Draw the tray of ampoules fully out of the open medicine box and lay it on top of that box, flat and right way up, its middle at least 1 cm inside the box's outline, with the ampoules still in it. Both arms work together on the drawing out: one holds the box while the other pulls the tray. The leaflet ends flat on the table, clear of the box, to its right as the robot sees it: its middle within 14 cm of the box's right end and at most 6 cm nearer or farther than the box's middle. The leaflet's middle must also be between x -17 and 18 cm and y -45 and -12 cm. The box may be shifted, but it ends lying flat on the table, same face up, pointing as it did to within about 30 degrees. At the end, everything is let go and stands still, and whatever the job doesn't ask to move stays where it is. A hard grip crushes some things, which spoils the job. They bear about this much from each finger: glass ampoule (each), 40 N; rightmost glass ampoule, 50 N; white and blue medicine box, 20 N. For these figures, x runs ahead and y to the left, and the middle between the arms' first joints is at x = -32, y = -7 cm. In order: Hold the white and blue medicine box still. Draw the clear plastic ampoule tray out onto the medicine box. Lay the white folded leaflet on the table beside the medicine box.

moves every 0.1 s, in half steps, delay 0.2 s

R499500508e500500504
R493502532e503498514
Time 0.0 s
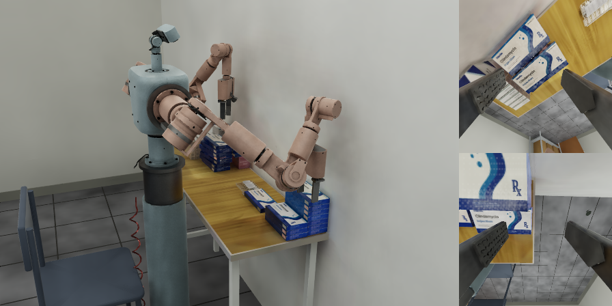C519 R573667615501600498540498409082e549633573 L498646804497600494471493405081e457615823

R484502560503502497500e503496529
R473500586506500496500e506494543
R462498608506500496500e507488557
R450496622507500494500e508482566
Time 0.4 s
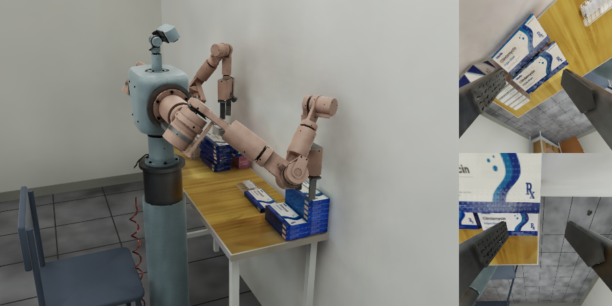C519 R570668625503600499539498408082e549631578 L498646803497600494471493405081e457615823

R437496628507498492500e505476571
R424496622507498494500e505472573
R416496617505498493500e503466577
R412498604503498493500e499464575
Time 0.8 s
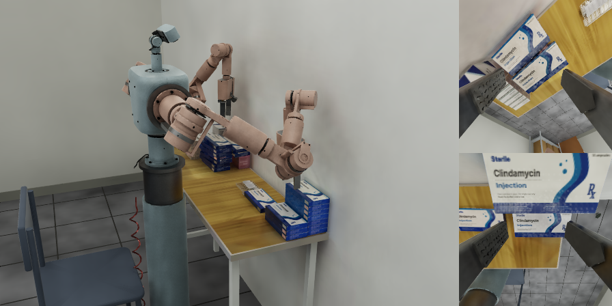C519 R558667649508600503537500407082e551627591 L498646803497600494471493405081e457615823

R412502587503498493500e497462570
R417504570503498493500e496464563
R426506554500500494500e495466554
R438508540500500496500e494470545
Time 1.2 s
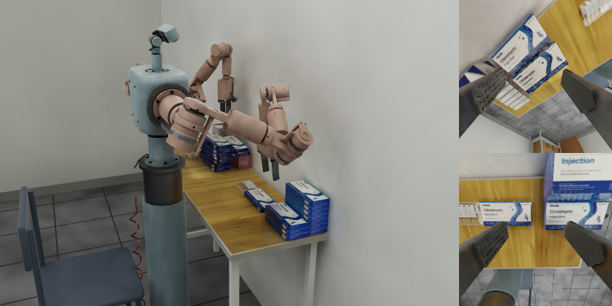C519 R541668667514599505536500407082e550620605 L498646803497600494471493405081e457615823

R455506525502500496500e495476533
R473504513e497486518
R489502506e499494508
R496502505
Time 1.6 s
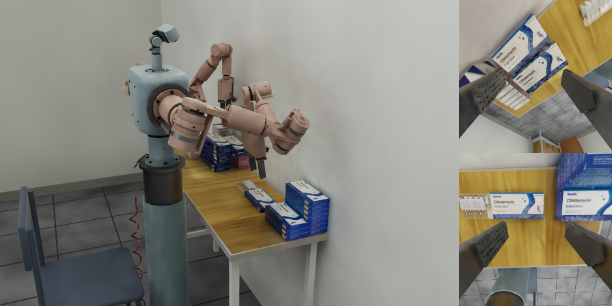C519 R532669672517598505536499407082e550616612 L498646803497600494471493405081e457615823

R497500503
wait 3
R504516512e495510502
R516554535501502503500e487536501
R533598550503504503500e475564498
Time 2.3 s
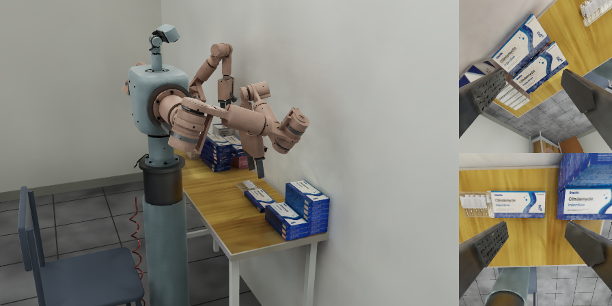C519 R532670674517598506536500407082e549618612 L498646803497600494471493405081e457615823

R544628546e466580493
R544628529498502499500e465574495
R528594511496502498500e473550498
R508542501e487522501
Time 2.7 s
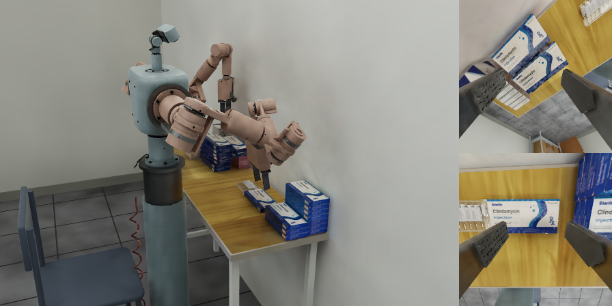C519 R541692683517598507535501406082e545627612 L498646803497600494471493405081e457615823

R500510500
hold
hold
hold
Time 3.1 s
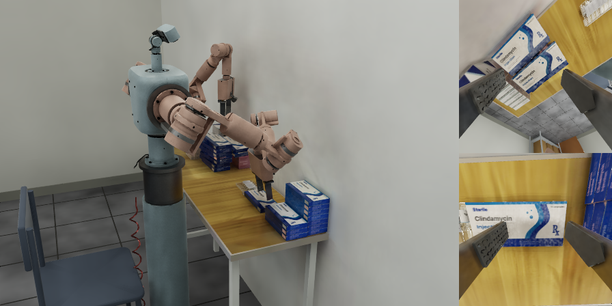C519 R542697683517598505534499406082e542632611 L498646803497600494471493405081e458616822

L502504494e503502497
L509514482501494503500e510510487
L519530464503486503500e520520472
L527544444505480504500e530530458
L531556424507478505500e535536445
L533562408507476505500e538540433
L534564395508474501500e538544423
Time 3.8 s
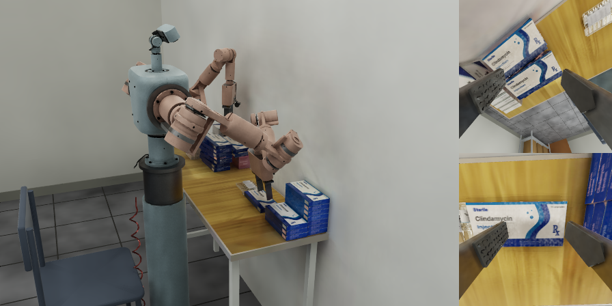C519 R542697683517598505534499406082e542632611 L503654793496600497486496401081e463621814

L534562384507472499500e537544414
L531558377506472496500e533542410
L526550372505474493500e529540408
L522542373503476493500e523536408
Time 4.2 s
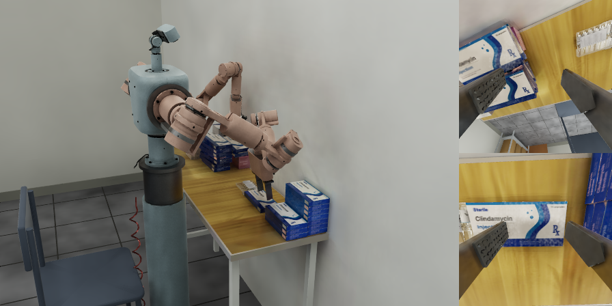C519 R542697683517598505534499406082e542632611 L510666771497600502509502400081e470629798

L518532378500478489500e518530412
L513522389500480489500e513524421
L508516406499484491500e509518435
L506508427497490492500e505512450
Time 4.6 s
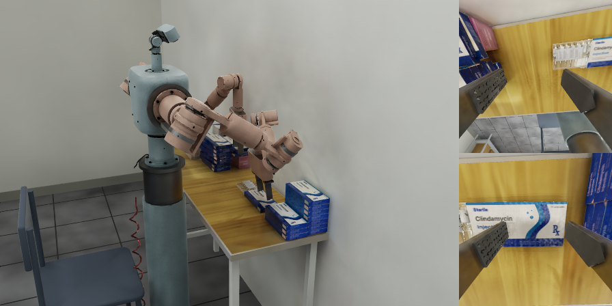C519 R542697683517598505534499406082e542632611 L514673747503600503528502404081e474635782

L503504456498494495500e501508470
L500502483e501502487
L500500496
hold
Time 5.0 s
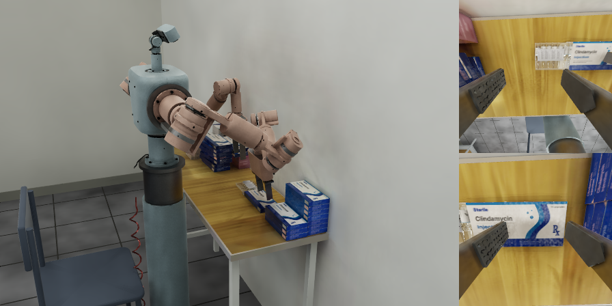C519 R542697683517598505534499406082e542632611 L515674737507600502533500406081e475637774

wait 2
L502528496498500504500e490518494
L504592491495498507500e463558479
L498644488496496509500e440586467
L488628493498496510500e446572469
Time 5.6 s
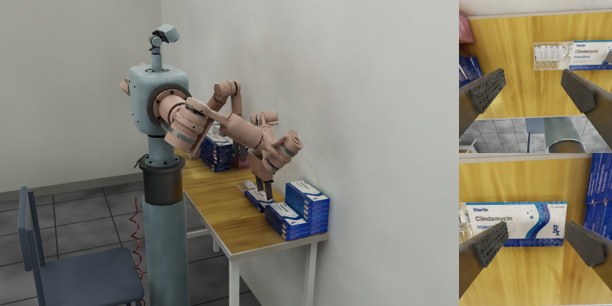C519 R542697683517598505534499406082e542632611 L516682736505600501533499405081e472641773

L488562497500498506500e472534484
L496514498
hold
hold
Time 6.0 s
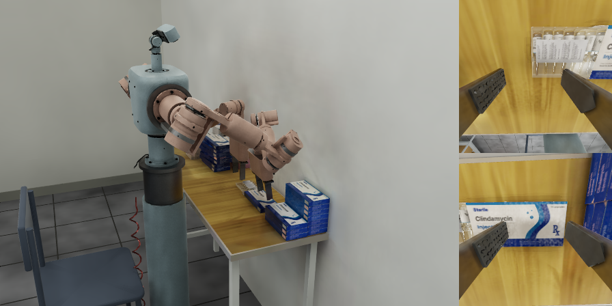C519 R542697683517598505534499406082e542632611 L514698735501600501534500406081e465650769

hold
hold
R500504500498500499460 L499504502500498500460
R502508501498500499460 L498506504500498500460
R500510500500500500476 L498508504500500500461
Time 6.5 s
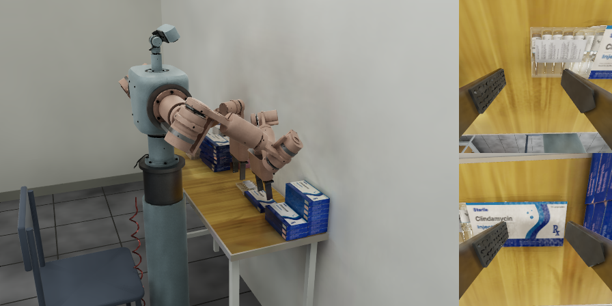C519 R542697683517598505534499406061e542632612 L515698735501600501535500406059e465651769

R500510500499500502489 L499508502500500500473
R500510500499500502494 L499508502500498500488e500498515
R500508500 L499508502e501496518
R501508498 L499508502
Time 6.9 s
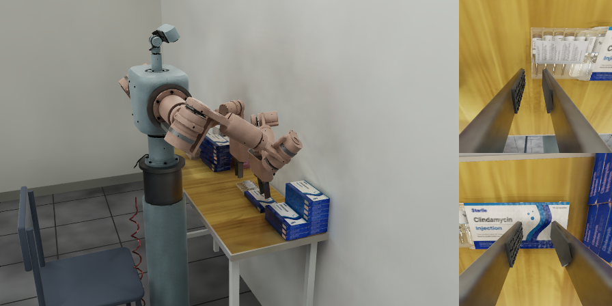C519 R542699683516599505535499406038e542633612 L514700735501600500536500407022e464651769

R501506498 L500508500
R500506500 L500506500
R500506500 L499506502
R500506500 L499506502
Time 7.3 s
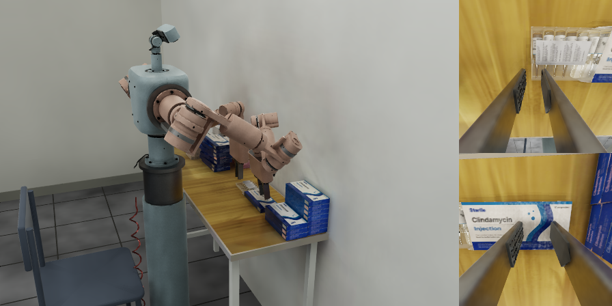C519 R542700684516599505535499406037e541633612 L515701736501600500536500407021e464651771

R500504500 L500506500
R499504497 L500504500
R498506499 L500504500
R500506500 L500506500
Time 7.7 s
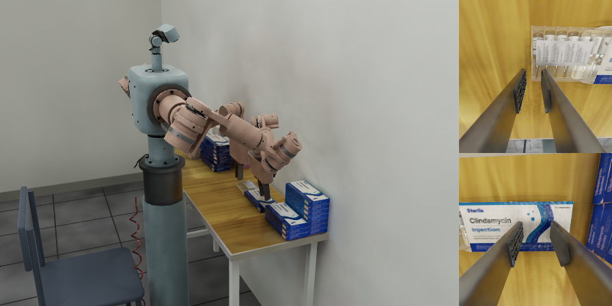C519 R542701683516599505535499406037e541633612 L515702736501600500536500407020e464651771

R500504500 L499506502
R501506498 L499506502
R501506498 L500506500
R498506499 L498506499
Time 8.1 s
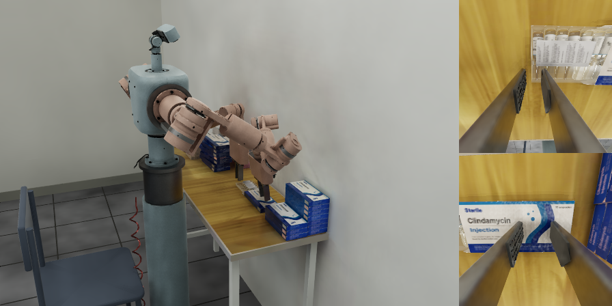C519 R542702684516599505535499406037e541634611 L515703736501600500536499407020e464651771

R500504500 L498506499
hold
hold
hold
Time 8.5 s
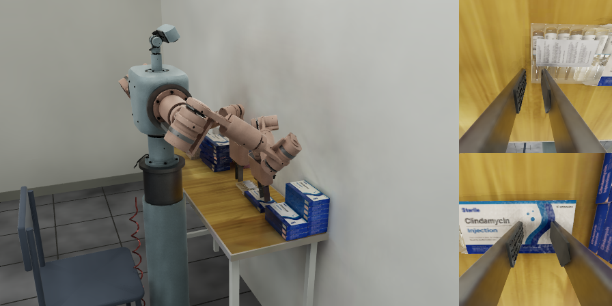C519 R542703683516599505535499406037e541634611 L515704736501600500536500407020e463652771

hold
R500504500 L499502502499502502500
R498506499 L499504502
R498506499 L499506502
R501504498 L499510502
R500502500 L500510500
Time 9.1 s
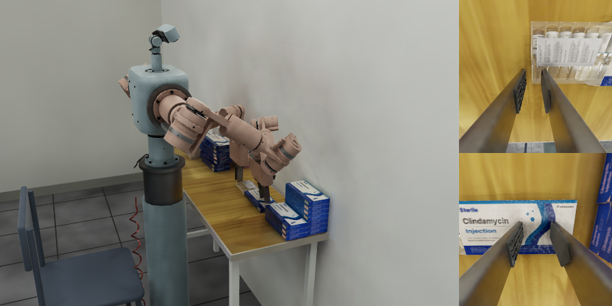C519 R542704683516599505535499406037e540635611 L514704736501600500535500406020e463652772

R500502500 L500508500
R500502500 L500506500
R500504500 L500506500
L500508500
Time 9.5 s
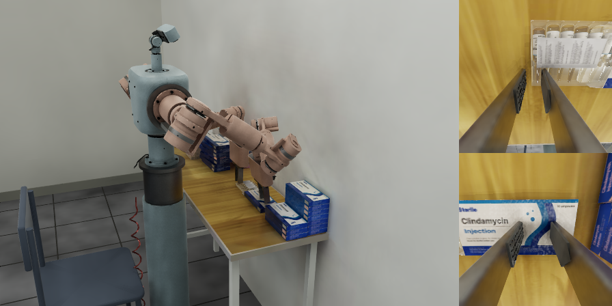C519 R542704683516599505535499406037e540635611 L514706736501600500535499406020e463652772

L499506502
L499506502
R500502500 L500506500
hold
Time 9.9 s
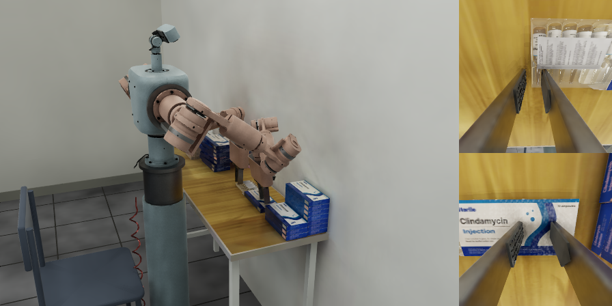C519 R542704683516599505535499406037e540635611 L514707736501600500535499406020e462653772

L500504500
R500502500 L498504499
L498504499
R500502500 L500506500
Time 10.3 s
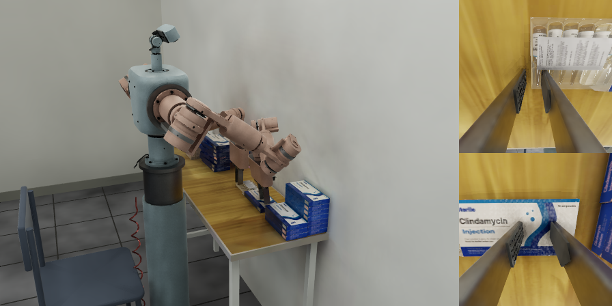C519 R542705683516599505535499406037e540635611 L514708736500600500535500406020e462653772

R500502500 L500506500
R500502500 L500506500
R500504500 L500504500
hold
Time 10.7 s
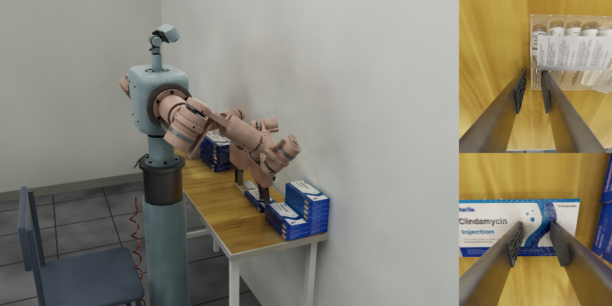C519 R542705683516599505535499406037e540635611 L514709736501600500535499406020e462653772

hold
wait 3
L500502500500502500486
L500502500500502500486
L500500500500500500495
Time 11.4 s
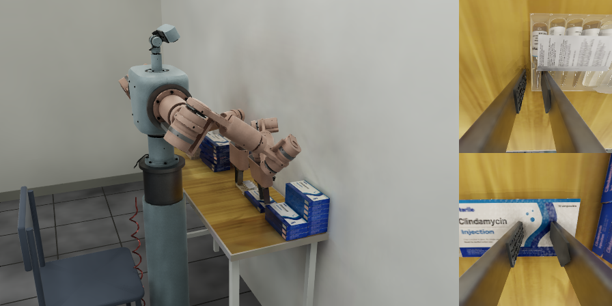C519 R542705683516599505535499406037e540635611 L514709736501600500535499406011e461653772

hold
hold
hold
L495498511
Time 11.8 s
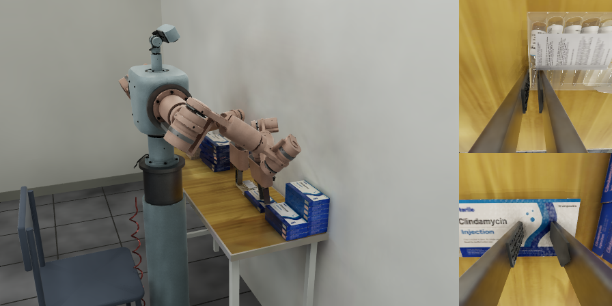C519 R542705683516599505535499406037e540635611 L514709736500600500534500406010e461653773

L493496523
L492498519
L492500519
L491500522
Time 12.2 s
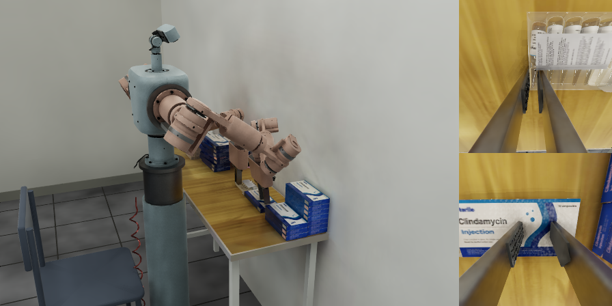C519 R542705684516599505535499406037e540635611 L513709739500600500534500406010e460654774

L493500517
L494500515
L492500519
L494500519e487510505
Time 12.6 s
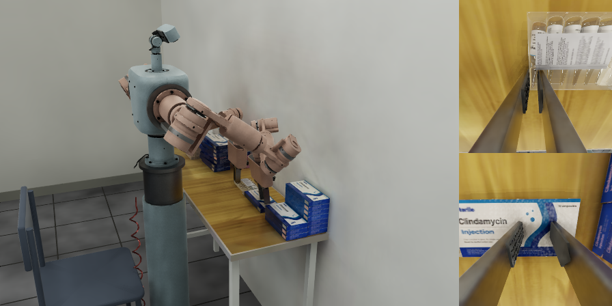C519 R542705684516599505535499406037e540635611 L512709742500600500534500406010e459655777

L495500517e487510501
L493502517
L494502515
L495500513
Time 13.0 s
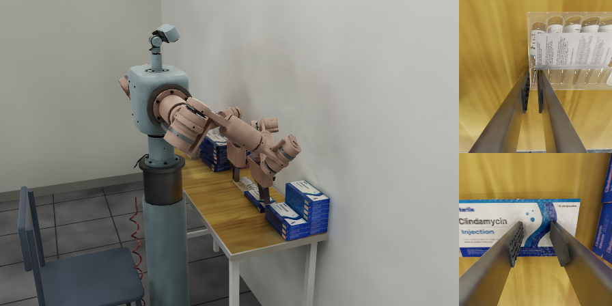C519 R542705684516599505535499406037e540635611 L511709746500600500534500406010e457656778

L495500513
L495500511
L495500511
L496500509
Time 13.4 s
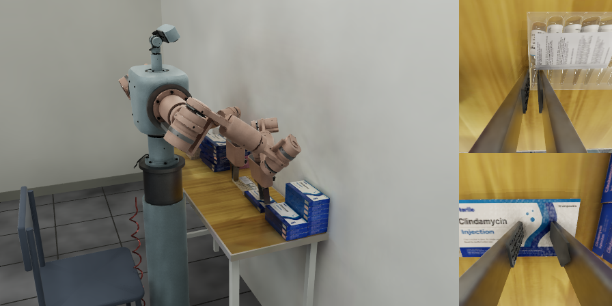C519 R542705684516599505535499406037e540635611 L510709748500600500534500406010e456656780

L496500509
L497500507
L498500506
L498500506
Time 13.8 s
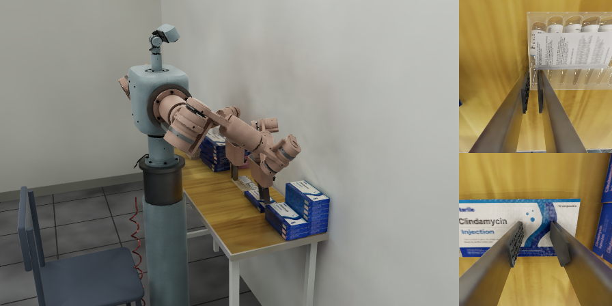C519 R542705684516599505535499406037e540635611 L509709750500600500534500406010e455657781

L498500506e493506497
L498500506e493508495
L496500505
L498500504
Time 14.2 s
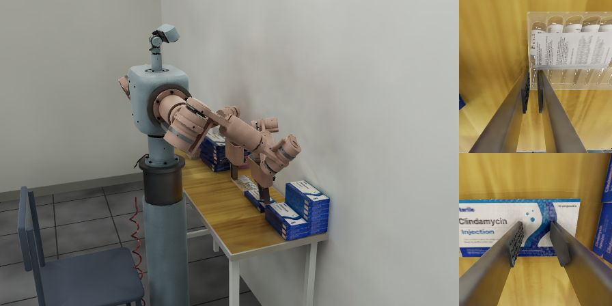C519 R542705684516599505535499406037e540635611 L509709751500600500534500406009e455657781

L498500504
L498500506
L498500506
L498500506
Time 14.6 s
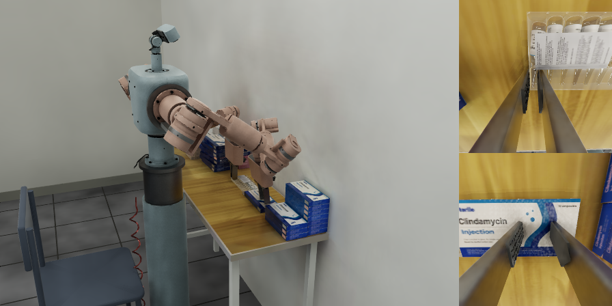C519 R542705684516599505535499406037e540635611 L509709752500600500534500406009e454657781

L498500506
L498500506
L498500504
hold
